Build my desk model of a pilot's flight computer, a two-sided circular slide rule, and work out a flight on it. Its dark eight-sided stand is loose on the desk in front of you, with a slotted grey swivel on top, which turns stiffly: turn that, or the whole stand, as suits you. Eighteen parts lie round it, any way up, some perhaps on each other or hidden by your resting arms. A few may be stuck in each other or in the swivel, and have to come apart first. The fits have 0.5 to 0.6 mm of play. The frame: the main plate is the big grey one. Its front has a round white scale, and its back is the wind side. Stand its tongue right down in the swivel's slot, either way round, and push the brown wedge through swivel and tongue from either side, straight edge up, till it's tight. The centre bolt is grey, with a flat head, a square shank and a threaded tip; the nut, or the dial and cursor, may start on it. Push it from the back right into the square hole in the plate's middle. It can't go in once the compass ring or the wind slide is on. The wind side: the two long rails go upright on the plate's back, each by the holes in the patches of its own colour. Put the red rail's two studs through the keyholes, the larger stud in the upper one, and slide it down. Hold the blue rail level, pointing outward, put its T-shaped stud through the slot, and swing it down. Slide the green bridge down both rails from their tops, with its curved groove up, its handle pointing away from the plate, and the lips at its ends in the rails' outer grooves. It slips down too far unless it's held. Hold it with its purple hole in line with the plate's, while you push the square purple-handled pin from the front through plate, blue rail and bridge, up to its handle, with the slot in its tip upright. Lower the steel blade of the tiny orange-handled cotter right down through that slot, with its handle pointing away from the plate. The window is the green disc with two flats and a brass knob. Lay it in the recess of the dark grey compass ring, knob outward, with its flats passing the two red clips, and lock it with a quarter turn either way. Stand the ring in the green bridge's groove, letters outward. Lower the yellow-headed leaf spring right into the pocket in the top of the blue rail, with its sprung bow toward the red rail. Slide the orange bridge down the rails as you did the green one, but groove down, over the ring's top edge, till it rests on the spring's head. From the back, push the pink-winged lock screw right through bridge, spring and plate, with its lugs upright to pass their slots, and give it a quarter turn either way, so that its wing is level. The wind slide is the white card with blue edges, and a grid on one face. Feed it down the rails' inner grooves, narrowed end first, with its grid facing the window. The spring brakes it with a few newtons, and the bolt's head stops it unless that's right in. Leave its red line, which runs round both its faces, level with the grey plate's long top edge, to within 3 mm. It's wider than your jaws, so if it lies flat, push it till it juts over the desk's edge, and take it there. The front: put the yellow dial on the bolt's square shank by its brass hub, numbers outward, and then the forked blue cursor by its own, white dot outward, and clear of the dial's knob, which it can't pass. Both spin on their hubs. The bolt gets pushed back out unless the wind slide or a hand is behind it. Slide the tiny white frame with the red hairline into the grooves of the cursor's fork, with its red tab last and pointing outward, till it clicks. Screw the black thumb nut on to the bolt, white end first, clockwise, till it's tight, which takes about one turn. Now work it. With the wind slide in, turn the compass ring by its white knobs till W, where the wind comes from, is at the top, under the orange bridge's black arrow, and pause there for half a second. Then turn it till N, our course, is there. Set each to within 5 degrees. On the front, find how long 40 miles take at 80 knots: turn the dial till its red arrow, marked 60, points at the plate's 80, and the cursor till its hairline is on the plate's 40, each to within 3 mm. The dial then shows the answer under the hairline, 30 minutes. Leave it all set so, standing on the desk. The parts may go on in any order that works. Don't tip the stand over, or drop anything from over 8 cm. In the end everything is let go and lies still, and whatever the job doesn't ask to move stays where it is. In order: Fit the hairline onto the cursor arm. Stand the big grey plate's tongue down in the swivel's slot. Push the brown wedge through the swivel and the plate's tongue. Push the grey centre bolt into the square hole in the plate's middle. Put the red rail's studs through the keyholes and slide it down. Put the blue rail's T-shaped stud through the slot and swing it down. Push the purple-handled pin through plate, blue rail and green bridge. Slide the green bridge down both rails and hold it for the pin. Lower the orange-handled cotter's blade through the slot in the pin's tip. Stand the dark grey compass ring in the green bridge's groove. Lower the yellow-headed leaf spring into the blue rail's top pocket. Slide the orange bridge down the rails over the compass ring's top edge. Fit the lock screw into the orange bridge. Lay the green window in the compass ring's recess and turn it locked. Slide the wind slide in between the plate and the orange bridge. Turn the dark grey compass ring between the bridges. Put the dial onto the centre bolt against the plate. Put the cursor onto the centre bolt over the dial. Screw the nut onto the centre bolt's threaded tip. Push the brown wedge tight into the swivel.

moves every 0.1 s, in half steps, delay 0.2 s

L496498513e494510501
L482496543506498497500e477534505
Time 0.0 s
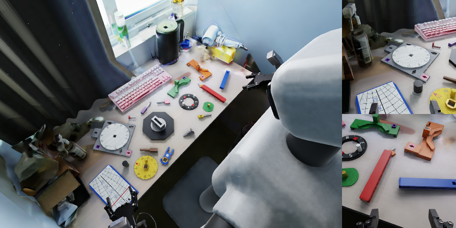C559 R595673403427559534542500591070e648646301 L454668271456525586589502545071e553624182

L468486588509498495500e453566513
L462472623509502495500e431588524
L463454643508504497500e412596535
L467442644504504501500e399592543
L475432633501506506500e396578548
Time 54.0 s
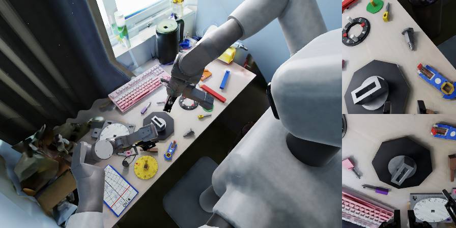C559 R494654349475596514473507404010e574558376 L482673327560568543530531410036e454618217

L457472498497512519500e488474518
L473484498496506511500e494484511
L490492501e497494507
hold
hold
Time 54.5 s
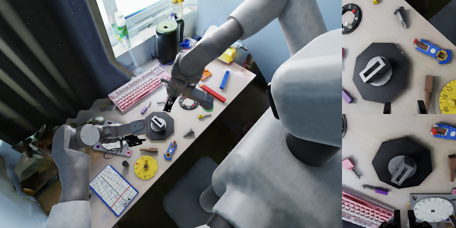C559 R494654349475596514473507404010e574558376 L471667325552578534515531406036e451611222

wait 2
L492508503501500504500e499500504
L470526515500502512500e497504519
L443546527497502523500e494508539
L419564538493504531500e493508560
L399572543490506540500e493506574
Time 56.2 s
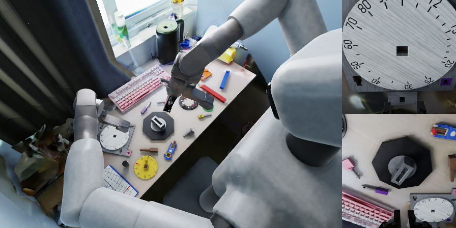C559 R494654349475596514473507404010e574558376 L412691341475597505481501402036e453611261

hold
hold
hold
hold
hold
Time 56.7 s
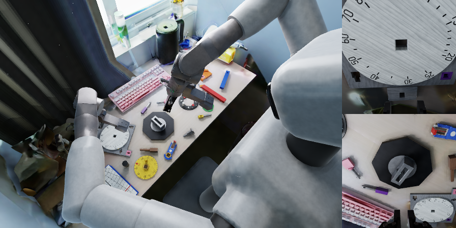C559 R494654349475596514473507404010e574558376 L411691342473596505480499402036e453610262

hold
L500500500500500500524
L500500500500500500524
L500500500500500500515
hold
hold
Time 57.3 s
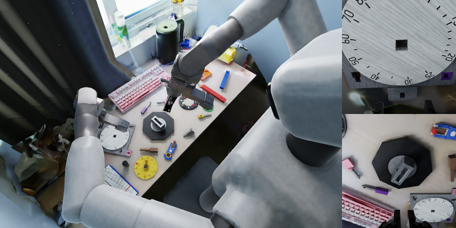C559 R494654349475596514473507404010e574558376 L411691342473596505480499402058e453610262

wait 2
L498506500
L498514500
L496522501
L496526501
L496524501500502498500e504494512
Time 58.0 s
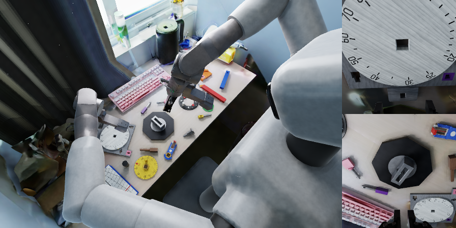C559 R494654349475596514473507404010e574558376 L410692342473596505481500402059e453610262

L498518500e501490508
L493510497
L498512500
L498514500
L500514500
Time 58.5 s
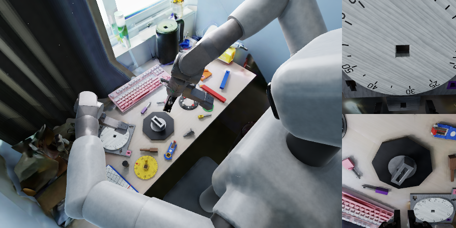C559 R494654349475596514473507404010e574558376 L409696342474596506480501402059e454610264

L500512500
L500510500
L500508498498500500460
L500504500498500500460
L502504500500502500460
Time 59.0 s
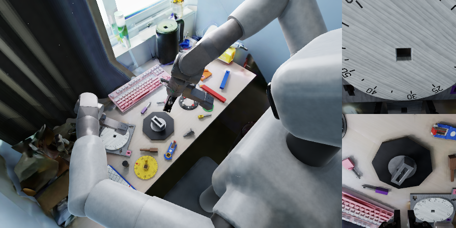C559 R494654349475596514473507404010e574558376 L408698343474596506480501402054e455611266

L502504500500502500460
L502504498498500500460e498492502
L502504498
L499504496
L502504498
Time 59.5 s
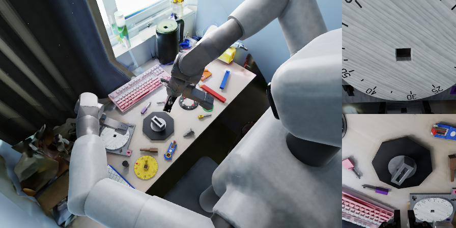C559 R494654349475596514473507404010e574558376 L408699343473596506480501402048e455611266

L502504498
L502504498
L502504498
L502504498
L502504498
L502504498
L502504498
L502504498
L502504498
L502504498
R504502497498502500532 L502498498
R505502493496502501532 L502492498
R510502486490506499522 L504482497
R515502480484510500506 L502472498502500498490
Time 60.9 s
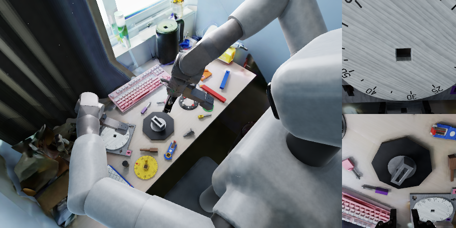C559 R494654349475596513472506404028e575558377 L409698343473596505480500402048e454610266

R515494480478512501500 L510472501507498495490
R517488481474512502500 L518474499509496493490
R514482488472514502500 L520476501509496491490
R513478490472514502500 L519476503509496491490e489476481
R509476493474514502500 L517474504509496491490e489474481
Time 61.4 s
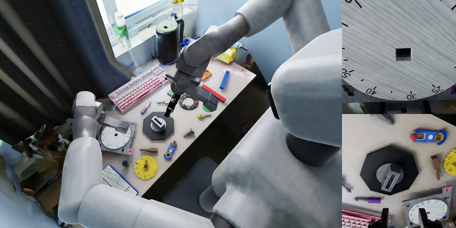C559 R497652345474597498463489408041e581560380 L412694342478597508482504402048e452608261

R507474495476514502500 L512472502507498493490
R506472497476514502500 L513474504509496491490
R502470500476514502500 L515472508510496488490
R500470502476512504500 L513472508511494490490
R501470504478512503500 L515472508509496491490
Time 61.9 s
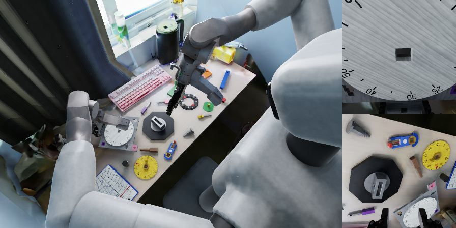C559 R500646342472594479452468418041e590562384 L417688343487598515486513402048e450604257

R503470504478514501500 L515472508508496489490e494478489
R503470504478512501500 L514470510509496491490e494476489
R501470504478512503500 L507470507507496493490
R499472504478514503500 L513472508509496491490
R501472506478512501500 L511472508509496491490
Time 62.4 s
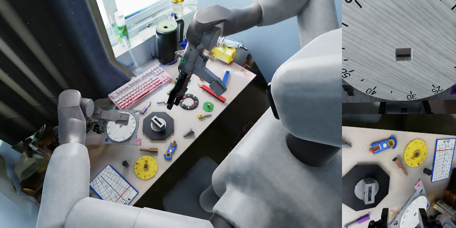C559 R501638342468587464445451432041e598564386 L421682345495597522492521403048e449601253

R501472506478512501500 L512472510509496491490
R501472506478514501500 L512470510509496491490
R501472506476514502500 L512470510509496491490e497480490
R501472508476512504500 L512470510509496491490e497478492
R501474508478512503500 L509472509507496491490
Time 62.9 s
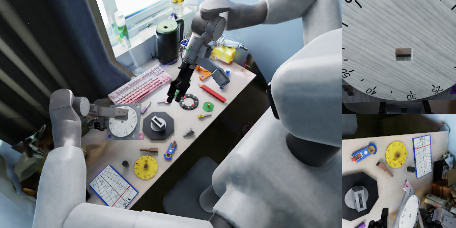C559 R501630342462578451439438450041e605567387 L425676347504596529498529404048e448600251

R501474506476514502500 L510472511509496491490
R501474506476514502500 L510470511509496491490
R501474508476514502500 L512470510509496491490
R501474508476514502500 L512470512509496491490
R499476508476514500500 L512470512509498491490
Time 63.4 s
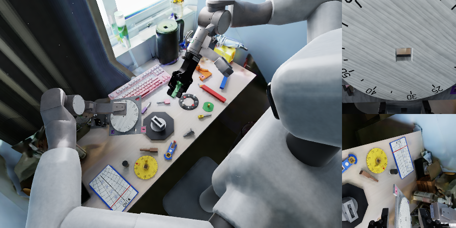C559 R502623343454565440436429472041e611570387 L429670349511593535504535406048e448597249

R501476508476514500500 L512470512509498491490e499484494
R501476508476514502500 L512470510507496491490e499482494
R501474506474514502500 L507472509507496493490
R501476506472514500500 L510472511507498491490
R501476508472514500500 L512470512509498491490
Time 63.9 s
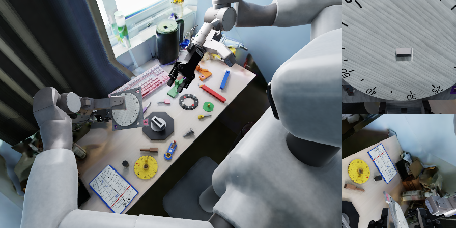C559 R502615345445550433435424496041e617573387 L432664352518589541510540409048e447596247

R501478506474516502500 L512470512509496491490
R501476506474516502500 L512470512509496491490
R503476506472514500500 L512472512507498491490
R503476506472514500500 L512472510507498491490e499486496
R503476506472516500500 L512472510509496491490e499486494
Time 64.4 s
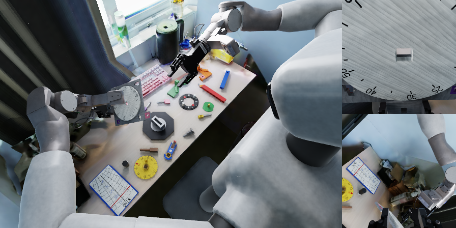C559 R502607346435532431438426524041e624577386 L435658354524585547516544412048e447595246

R503476506472516502500 L509470509507498493490
R503476506472514502500 L512472510507498491490
R501478504474514500500 L512470512509498491490
R501476504476512500500 L510470511509496491490
R502476502476510502500 L512472510507496491490
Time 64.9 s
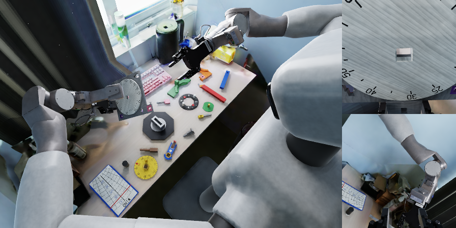C559 R502600348426514435444434550041e630581385 L439652357530579553522548415048e447593245

R501478504480510501500 L514472512507498491490
R502480502484508500500 L514472512507498491490
R502482502490506499500 L514472510507498491490
R500488500494504501500 L514472510509498491490
R500492500 L514472510509498491490
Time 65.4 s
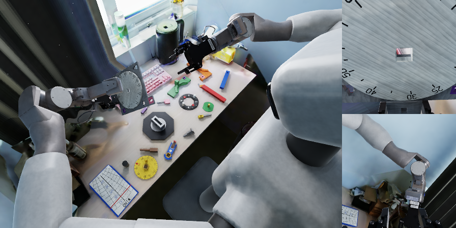C559 R502594349420502440449444566041e634584383 L442645359535574558528550418048e447593244

L514472510507498491490e499490496
L514470512507498491490e500490498
L512472510507500493490
L514472510509500493490
L514470510509498491490
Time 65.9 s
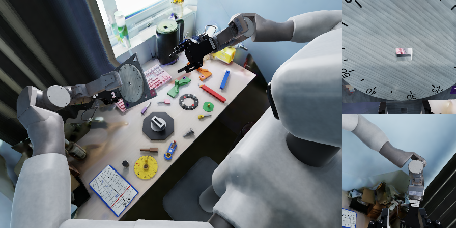C559 R502592349419500441451445567041e635584383 L446639362540567562534552422048e447593243

L516472510507498491490
L516472510507498491490
L518472510509500491490
L516472510509500491490
L515472508507500491490
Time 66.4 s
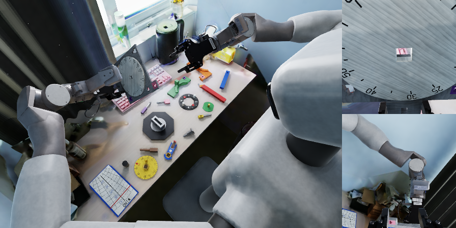C559 R502592349419500441451445567041e635584383 L450633364545560566539554425048e447593242

L515472508507498491490
L511480506505498495490
L511484504505500495490
L513480504505500493490
L511480504505500495490
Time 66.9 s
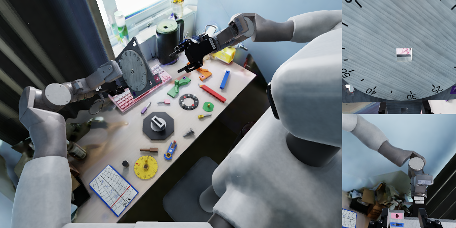C559 R502592349419500441451445567041e635584383 L453628366548554569543554428048e447594241

L511482504505500495490
L511482504505500495490
L511484504505500495490
L508486503
L508488501503500495490
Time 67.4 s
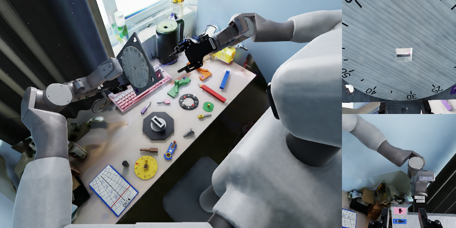C559 R502592349419500441451445567041e635584383 L456625367550549571546555430048e447594241

L508486503
L508488503504500497490
L508486503504500497490
L508488501503500495490
L506488501
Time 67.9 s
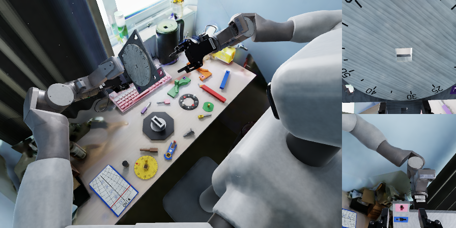C559 R502592349419500441451445567041e635584383 L459623367552547572547555431048e447595240

L504490501
L506490501504500497490
L506488501
L506490499
L508488501504500497490
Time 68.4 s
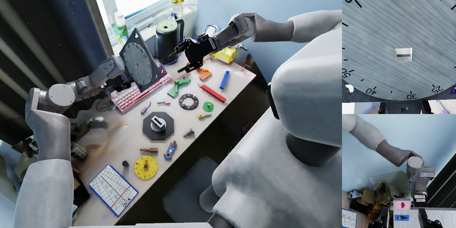C559 R502592349419500441451445567041e635584383 L460622367553545572548554431048e447595240

L506488501
L506490501
L506490501504500497490
L506488501
L504492499
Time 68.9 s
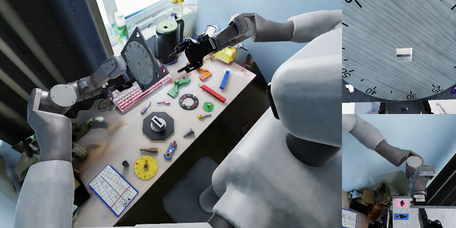C559 R502592349419500441451445567041e635584383 L462621367553543573549554432048e447595239

L502492500
L500492500
L500494502
L500494502
L500496500
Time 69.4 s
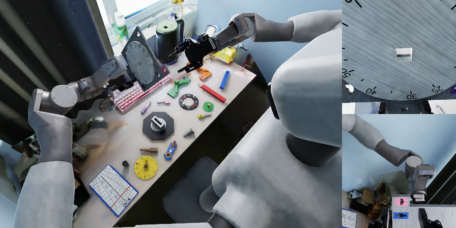C559 R502592349419500441451445567041e635584383 L463621367554542573549555432048e447595238

L500496500
L500496500
L500496500
L500496500
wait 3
R495502497
R491502493
R486502488
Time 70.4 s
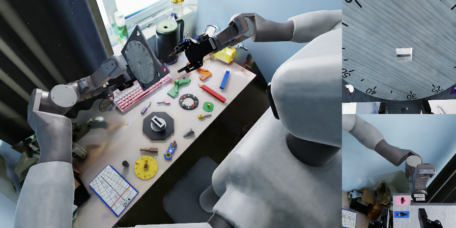C559 R502592349419500441451445568041e635584383 L463620367554542573549555433048e447595238

R484502488
R486504488
R486504490
R489504492
R489504492
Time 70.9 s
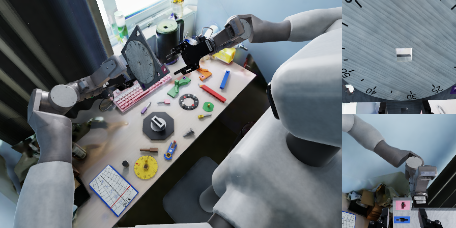C559 R499592347419500441451445568041e632583384 L463620367554542573549555433048e447595238

R489502494
R491502493
R491502495
R491504495
R491502495
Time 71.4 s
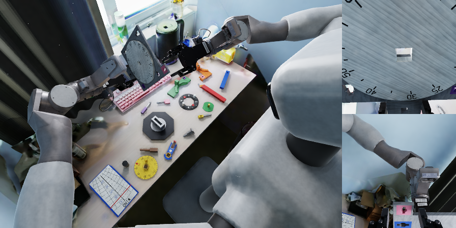C559 R497593345419500441451445567041e629582385 L463620367554542573549555433048e447595238

R493502497
R493502497
R492502497
R491502495
R492502497
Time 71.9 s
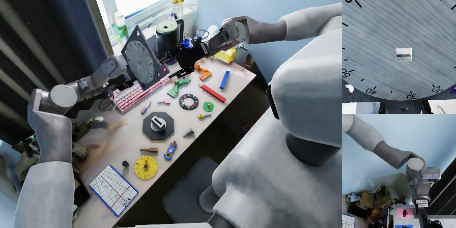C559 R495593344419500441451445567041e628581386 L463620367554542573549555433048e447595238

R492502497
R492502497
R492502499
R494502501500502498460
R496502503500502500460
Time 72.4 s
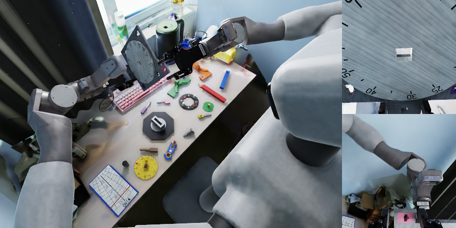C559 R494593342419500441451445567041e626581386 L463620367554542573549555433048e447595238

R498500500500500500471
R498500500500500500471
R498500500500500500471
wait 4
L500500502500500500514
L500500502500500500510
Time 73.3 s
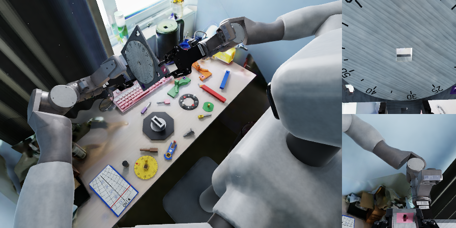C559 R493593342419500441451445568030e626580387 L463620367554542573549555433048e447595238

L500500502500500500508
hold
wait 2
L497500494
L495498491
L492496489
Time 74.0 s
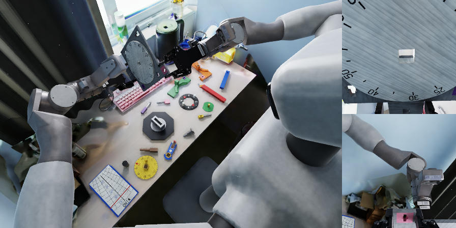C559 R493593342419500441451445568030e625580387 L462620367554541574550555433057e447595238

L492494489
L492494489
L492494489
L495496493
L497498496
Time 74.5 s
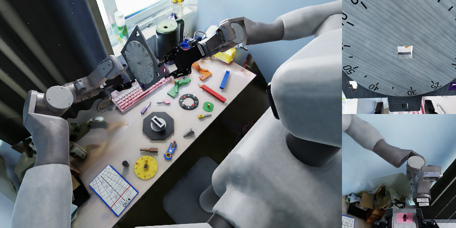C559 R493593342419500441451445568030e625580387 L461619365554541573550555433057e447595237

hold
hold
L495544464488498498500e500504476
L490636390461496494500e506512432
L494704325440494489500e513516399
L505670342448494490500e516512415
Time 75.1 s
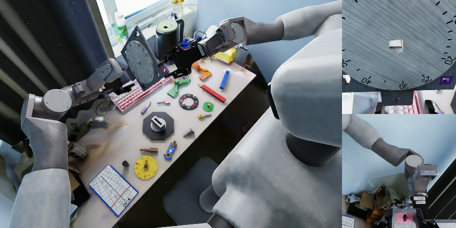C559 R493593342419500441451445568030e625580387 L460625359554546571550550429057e447595233

L509578422475498494500e510504460
L505518481
L502504498
hold
hold
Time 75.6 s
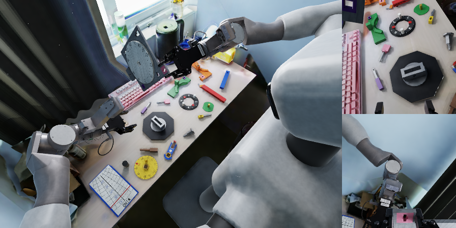C559 R493593342419500441451445568030e625580387 L461650335555561557554526420057e449598221

L501542506e498512512
L507630517494498499500e494538543
L522704515487500496500e496562565
L535682501487502496500e500560557
L521592495492500497500e502532526
L506522499
hold
